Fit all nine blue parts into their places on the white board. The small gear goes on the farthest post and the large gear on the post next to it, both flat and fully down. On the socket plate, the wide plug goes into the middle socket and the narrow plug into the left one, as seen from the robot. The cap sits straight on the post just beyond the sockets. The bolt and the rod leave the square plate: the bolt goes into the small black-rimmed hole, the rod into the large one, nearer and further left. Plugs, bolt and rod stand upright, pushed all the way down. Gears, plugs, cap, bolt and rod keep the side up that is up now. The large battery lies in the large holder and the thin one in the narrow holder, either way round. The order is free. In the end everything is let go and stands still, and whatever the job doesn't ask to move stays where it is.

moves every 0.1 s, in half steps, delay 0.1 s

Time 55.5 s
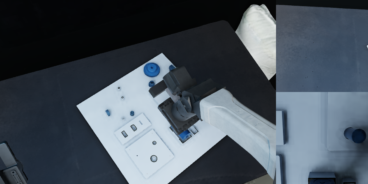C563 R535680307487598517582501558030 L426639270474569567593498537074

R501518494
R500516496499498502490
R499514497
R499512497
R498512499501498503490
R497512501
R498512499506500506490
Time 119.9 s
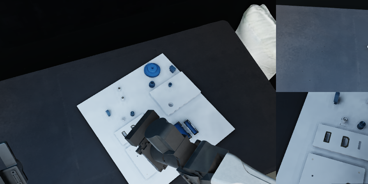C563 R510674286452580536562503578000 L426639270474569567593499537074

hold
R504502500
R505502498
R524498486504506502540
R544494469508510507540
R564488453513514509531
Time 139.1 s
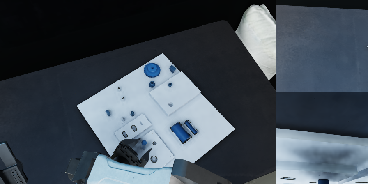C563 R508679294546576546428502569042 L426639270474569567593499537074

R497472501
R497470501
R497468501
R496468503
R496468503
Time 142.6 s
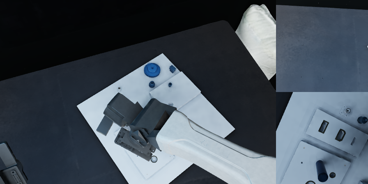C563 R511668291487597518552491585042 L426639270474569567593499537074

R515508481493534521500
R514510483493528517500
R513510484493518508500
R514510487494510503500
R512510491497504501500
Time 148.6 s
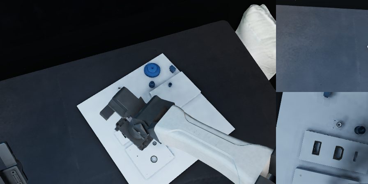C563 R505676296480596517566500575013 L426639270474569567593499537074

R509474487
R520472475504500502490
R521474470511498513490
R522476468519496524490
R523488467523496528490
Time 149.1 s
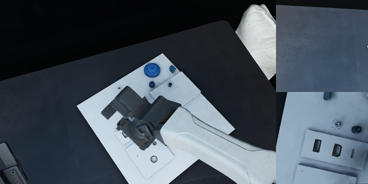C563 R506672295473593523566501575013 L426639270474569567593499537074

R527498462523496528490
R531506460521494525490
R528508461520494522490
R532518458511494513490
R533526456505496503490
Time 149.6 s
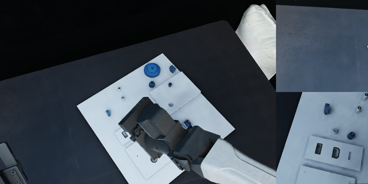C563 R509670292454580538566501575013 L426639270474569567593499537074

R529528459
R523526467498498495490
R520524475497498494490
R519520478497498494490
R519524478495498493490
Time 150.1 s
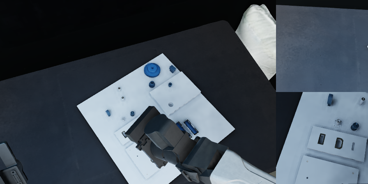C563 R511673288454581537565501576013 L426639270474569567593499537074

R519530478494498490490
R520532479494500490490
R521536477492500489490
R521540477491498486490
R521540477491498486490
R519534478492498489490
R518524480495498493490
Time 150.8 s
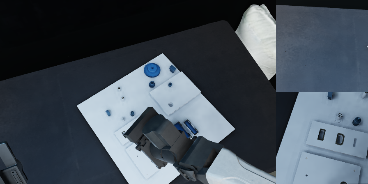C563 R511676288457583535565501576013 L426639270474569567593499537074

R518522480495500493490
R517522482495500493490
R517522482495500493490
R514518483497500494490
R509512487
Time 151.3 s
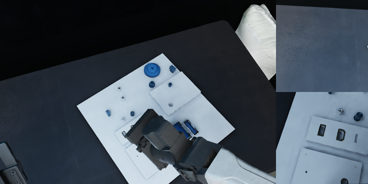C563 R513678286459585533564501577013 L426639270474569567593499537074

R504504493
hold
hold
hold
hold
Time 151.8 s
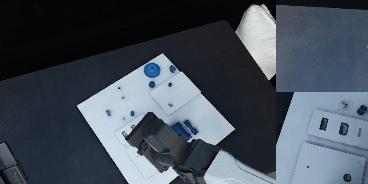C563 R513679285460586533564501577013 L426639270474569567593499537074

hold
hold
hold
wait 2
R499500502500498500490
R501504503498498499490
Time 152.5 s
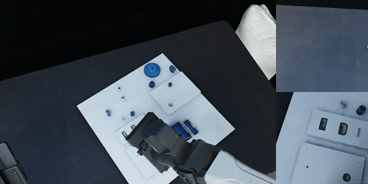C563 R514679285460585533565501576013 L426639270474569567593499537074

R501508503495498497490
R502510501496498495490
R499512502494498494490
R495514504494498494490
R494512506494498494490
R491506509496498495490
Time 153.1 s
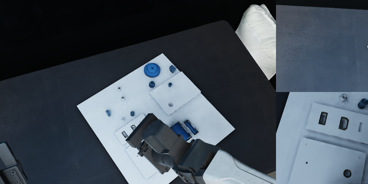C563 R515680284462587531565501576013 L426639270474569567593499537074

R493506508494498494490
R493506508494498494490
R494508506494498494490
R495508504492498493490
R498508504494498494490
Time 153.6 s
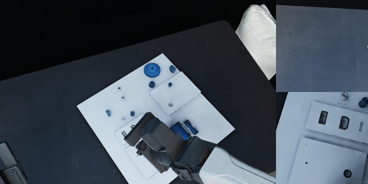C563 R515680284465589529565501576013 L426639270474569567593499537074

R499508502494498494490
R499508502494498494490
R499508502496498495490
R499508502
R499508502
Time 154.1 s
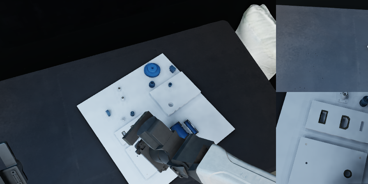C563 R514680284466590528565501576013 L426639270474569567593499537074

R499508502
R499508502
R499506502
R502506501
R502506501
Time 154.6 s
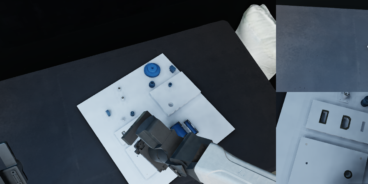C563 R514680285467590527564501577013 L426639270474569567593499537074

R502506501
R500506500
R502506501
R502506501
R499508502496502495490
R499508502494502494490
R498508504492502493490
R498508504493502492490
R498508504493502492490
R498508504493502492490
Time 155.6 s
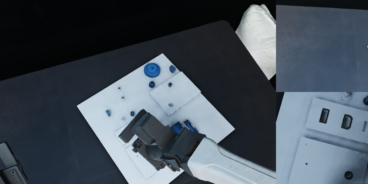C563 R514681285472593522564501577013 L426639270474569567593499537074

R498508504495502493490
R498510504495502493490
R498510504493502492490
R498510504493502492490
R497510505493502492490
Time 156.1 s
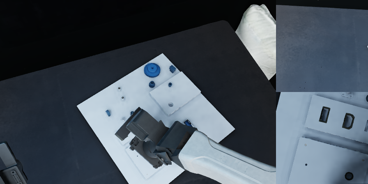C563 R514681285477596518564501577013 L426639270474569567593499537074

R497510505493502492490
R498510504496502495490
R498510504
R499510502
R499510502
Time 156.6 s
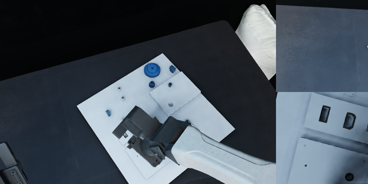C563 R513681285480597516564501577013 L426639270474569567593499537074

R499510502
R499510502
R499510502
R499510502
R499508502
R499510502
R499510502
R499508502
R499510502
R499508502
R497506501
R497504501
R496504503
R496504503
R496504503
R496504503
R495504504
R495504504
R495504504
R496504503
R496502503
R496494503
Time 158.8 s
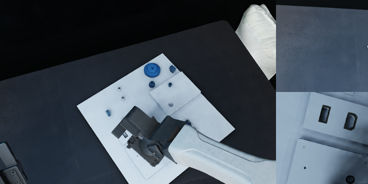C563 R513683286481597515564500577013 L426639270474569567593499537074

R497492501
R497492501
R497492501
R497492501
R497492501
R497492501
R497492501
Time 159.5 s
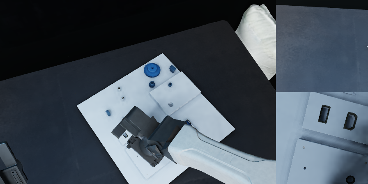C563 R513683286481597515565501576013 L426639270474569567593499537074

R497492501
R499496502
R503500504504498502490
R504504502
R504506500
R504506500
R504506500
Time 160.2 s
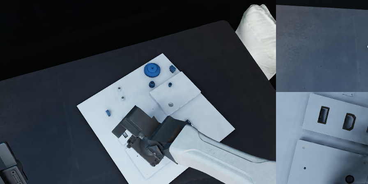C563 R513682286481597516565501576013 L426639270474569567593499537074

R504506500
R504506500
R504506500
R503504499
R503504499
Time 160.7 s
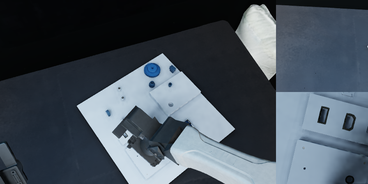C563 R513683286480597516564500577013 L426639270474569567593499537074

hold
hold
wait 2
R503502499500500500522
R503502499500502500522
R503500499500502500520
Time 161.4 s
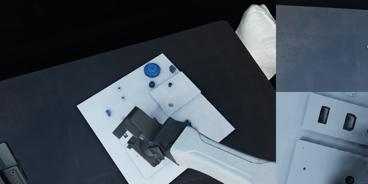C563 R513683286480597516564500577035 L426639270474569567593499537074

hold
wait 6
R501480498
R503458495
R503424499
R491392513503500506500
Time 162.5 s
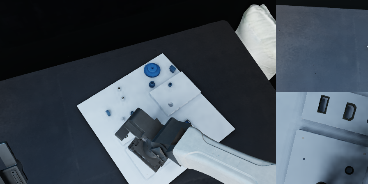C563 R518678282485598513564500577035 L426639270474569567593499537074

R490406552509510512500
R497438580511518513500
R512470579508520507500
R515486578505520503500
R513494582504518502500
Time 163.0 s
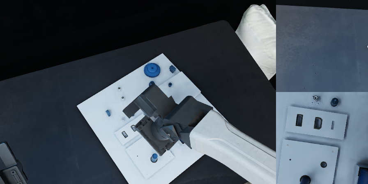C563 R520667294481596521574500567035 L426639270474569567593499537074

R515500590502520501500
R509500568502514501500
R508500570502514501500
R510498578504516502500
R516500593504522502500
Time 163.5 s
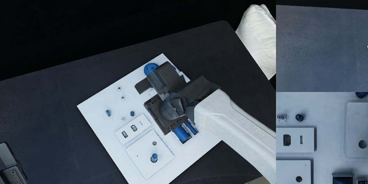C563 R525667308483596524583500556035 L426639270474569567593499537074

R509502568502514501500
R509502568502516501500
R509502575504518502500
R517502591504524502500
R513504568502518501500
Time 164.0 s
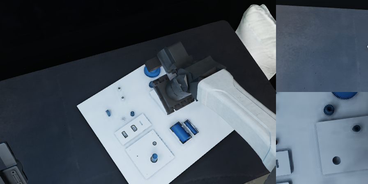C563 R530667324485595529591501542035 L426639270474569567593499537074

R508510561500514500500
R506512556500510500500
R507516558500510500500
R508516552500508500500
R502514542
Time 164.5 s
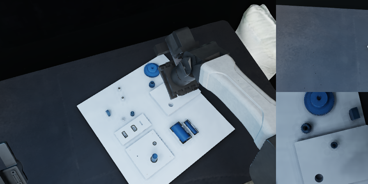C563 R533668332487594531593501536035 L426639270474569567593499537074

R499514536
R498514533
R498516533
R498518533
R498518533
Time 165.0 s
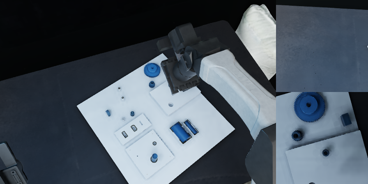C563 R535669335488594531594501534035 L426639270474569567593499537074

R498518533
R497514530
R495512527
R492508523
R491508520
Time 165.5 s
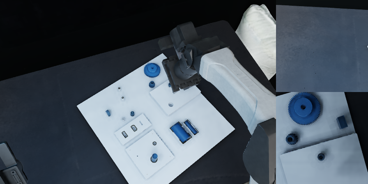C563 R536670337488595531594501533035 L426639270474569567593499537074

R491510520
R492510519
R493510512
R494504506
R495500504
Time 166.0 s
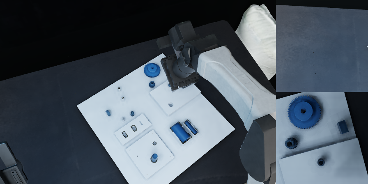C563 R535672339488595530594500535035 L426639270474569567593499537074

R496498503
hold
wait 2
R494514511
R489528524
R486538531
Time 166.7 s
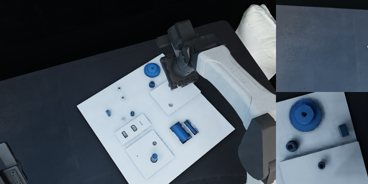C563 R534673342488594532594501535035 L426639270474569567593499537074

R487540527
R490528519
R489520517
R490514515
R491512513
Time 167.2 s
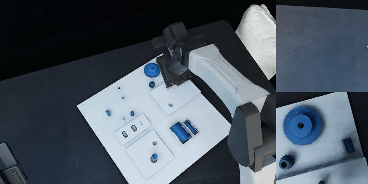C563 R532680347488594531594501535035 L426639270474569567593499537074

R493514510
R493514510
R493510508
R493510508
R493510508
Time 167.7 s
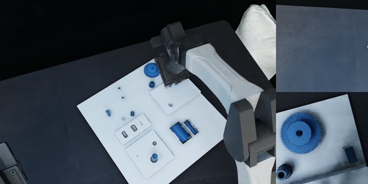C563 R531682349488594531594501535035 L426639270474569567593499537074

R493510508
R494508503
R496504500
R496502500
hold
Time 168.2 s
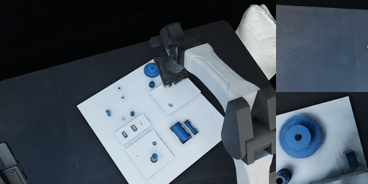C563 R531684350488594531594501535035 L426639270474569567593499537074

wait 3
R500502500500502500466
R501500498500502500466
R501500498500502500482
R501500498498502499492
R501500498498502499492
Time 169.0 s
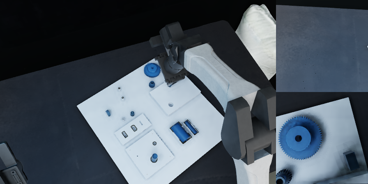C563 R531684350488594531594501535009 L426639270474569567593499537074

R501500498500502500492
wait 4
R501498498
R501496498
R501494498
R501490498
R500486500
R500482500
R500476500
R499470502
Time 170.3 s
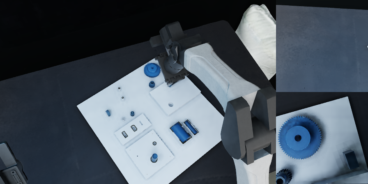C563 R531683350488595530594501534009 L426639270474569567593499537074

R498462504
R498456504
R495448493
R491446484
R481450460507492504492
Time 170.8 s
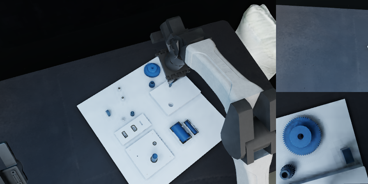C563 R531679348489595528594501533009 L426639270474569567593499537074

R470448445516484509492
R467452423521480511492
R471462411521476511492
R474476404517474511492
R475486403513474509492
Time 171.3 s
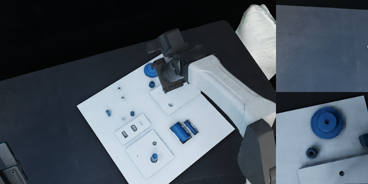C563 R525674336480590539590502543009 L426639270474569567593499537074

R474488404513472509492
R474488404515472510492
R474486404518472510492
R476488405518474510492
R478490406518474510492
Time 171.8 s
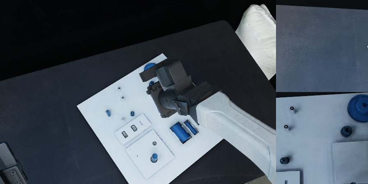C563 R518673318466583544582503557009 L426639270474569567593499537074

R480494410516476509492
R483496418514478508492
R489498437512482504492
R495506450506490501492
R500512459504494500492
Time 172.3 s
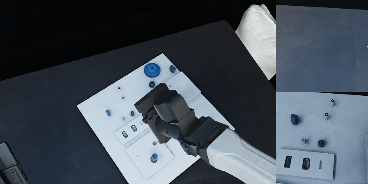C563 R513673304455577546574502567009 L426639270474569567593499537074

R501514464
R508516473498500495492
R510514481497502494492
R511512488497502494492
R513516489495502493492
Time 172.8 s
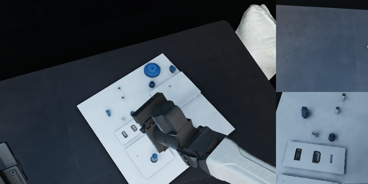C563 R512675300455577545573502568009 L426639270474569567593499537074

R513520489494500490492
R513520489496500491492
R512522491494500490492
R509522491494500490492
R509522491493500492492
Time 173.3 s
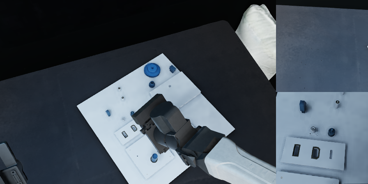C563 R514678299458580543573502568009 L426639270474569567593499537074

R506512494497500494492
R505504496
R505504496
R505504496
R505504496
R504502497
hold
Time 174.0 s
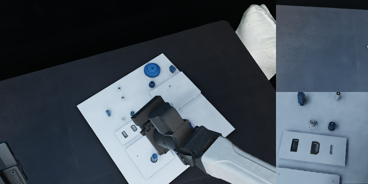C563 R514680298460582541573502568009 L426639270474569567593499537074

hold
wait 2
R498502499
R498504499498498499492
R498506499
R499506502496498498492
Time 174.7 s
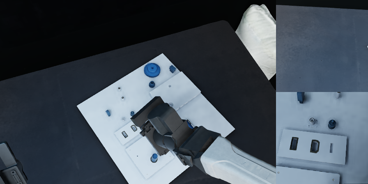C563 R515681298461583541573501568009 L426639270474569567593499537074

R499504502
R496502503496498498492
R495498504
R495500504496498498492
R495498504
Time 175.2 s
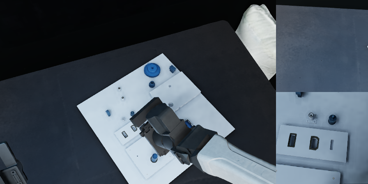C563 R515682297463585539573501568009 L426639270474569567593499537074

R495496504
R496494503
R496494503
R496494503
R496494503
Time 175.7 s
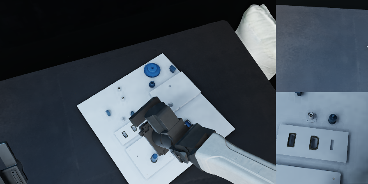C563 R515682297464585538573501568009 L426639270474569567593499537074

R498496504
R496496503
R496496503
R496496503
R497498501
R497498501
R497498501
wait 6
R499500502
R502500505496502498492
R501500503495502497492
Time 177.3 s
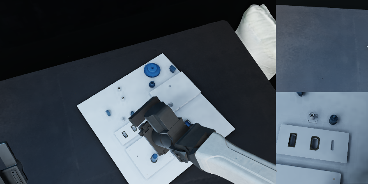C563 R515682297464586537573501569009 L426639270474569567593499537074

R500500504494502494492
R501500503494502494492
R501502503494502494492
R501502503496502495492
R501502503494502494492
